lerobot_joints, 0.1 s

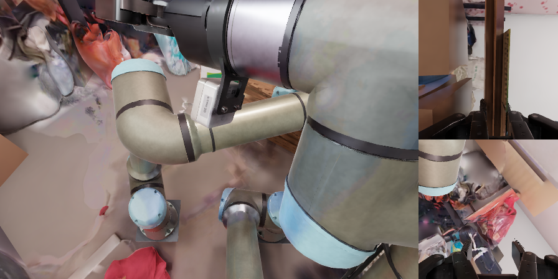R joints 83 -136 72 -83 -34 8, 85 127 1028, 57 77 -30, -55 62 55, 56. L joints 15 -78 76 12 42 -100, 489 -305 682, 89 -44 -11, 12 1 99, 21. Camera -181 31 1202, 49 -1 -87, 1 -100 1
{"right_j1.pos": 83.1, "right_j2.pos": -136.4, "right_j3.pos": 71.6, "right_j4.pos": -83.1, "right_j5.pos": -34.4, "right_j6.pos": 8.5, "right_grip.pos": 64, "left_j1.pos": 15.4, "left_j2.pos": -78.4, "left_j3.pos": 76.0, "left_j4.pos": 12.2, "left_j5.pos": 42.0, "left_j6.pos": -100.4, "left_grip.pos": 25}

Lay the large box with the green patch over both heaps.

{"right_j1.pos": 83.1, "right_j2.pos": -136.4, "right_j3.pos": 71.6, "right_j4.pos": -83.1, "right_j5.pos": -34.4, "right_j6.pos": 8.5, "right_grip.pos": 63, "left_j1.pos": 15.3, "left_j2.pos": -78.4, "left_j3.pos": 80.0, "left_j4.pos": 8.0, "left_j5.pos": 41.7, "left_j6.pos": -100.5, "left_grip.pos": 0}
